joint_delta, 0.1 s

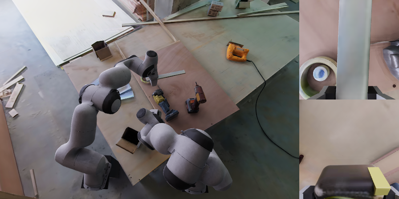R joints -61 -24 115 -150 8 138 8, 262 -91 94, -1 -46 -89, 99 -12 5, 68. L joints -15 45 -17 -82 15 125 81, 640 -10 153, 0 0 -100, -95 -31 0, 32. Camera -93 -6 1224, 45 0 -89, 3 -100 2

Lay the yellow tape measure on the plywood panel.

R725603250490439401578459 L500500500500500500500468
